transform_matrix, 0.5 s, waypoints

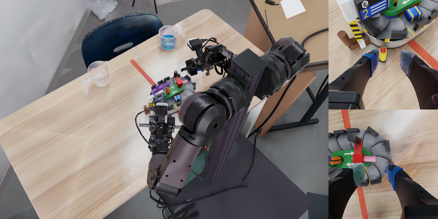R 307 -92 156, 49 4 -87, -14 -98 -12, 29. L 243 98 78, 65 -57 -50, -65 -76 3, 29. Camera -261 462 1105, 43 -31 -85, -59 -81 0
right matrix: 0.860 -0.143 0.489 0.307 -0.184 -0.982 0.036 -0.092 0.475 -0.121 -0.872 0.156; gripper: 0.029
left matrix: 0.396 -0.650 0.649 0.243 -0.304 -0.760 -0.575 0.098 0.867 0.030 -0.498 0.078; gripper: 0.029

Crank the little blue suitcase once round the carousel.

right matrix: 0.854 -0.174 0.491 0.332 -0.151 -0.985 -0.086 -0.046 0.498 -0.001 -0.867 0.159; gripper: 0.028
left matrix: 0.233 -0.735 0.636 0.234 -0.260 -0.678 -0.688 0.126 0.937 -0.006 -0.349 0.049; gripper: 0.028
